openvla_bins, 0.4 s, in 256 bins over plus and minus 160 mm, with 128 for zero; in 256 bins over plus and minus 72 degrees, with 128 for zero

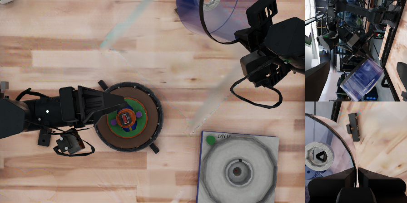R 179 -136 669, -52 -39 76, 37 69 62, 2. L -60 1 599, 99 -14 2, -1 10 100, 79. Camera 856, 0 0 -100

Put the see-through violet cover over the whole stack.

82 156 85 160 94 112 0 128 128 128 128 128 128 255
